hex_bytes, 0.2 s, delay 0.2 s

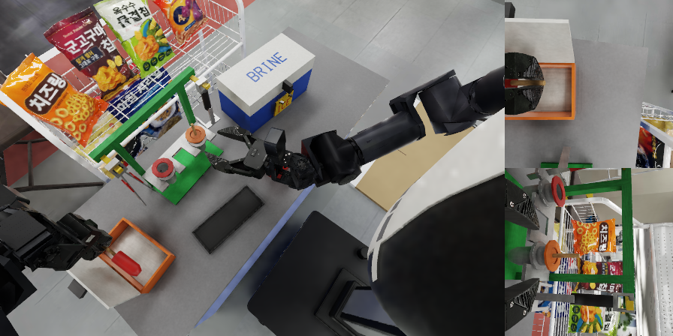R -109 591 351, -89 13 43, 43 0 90, 68. L -334 596 83, -11 99 8, 56 -1 83, 7. Camera 704, 0 91 42, 100 0 0

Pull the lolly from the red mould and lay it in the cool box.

7F57F57F58097F97FD44D7DE7EB96080F809800FFF
